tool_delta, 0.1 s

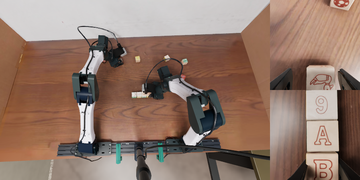R 88 842 266, -50 87 -1, -2 0 100, 31. L -105 835 507, 52 81 27, 44 1 -90, 54. Camera 864, -1 94 33, 100 1 0

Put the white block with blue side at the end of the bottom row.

R498501501500499501490 L498505502499499498499
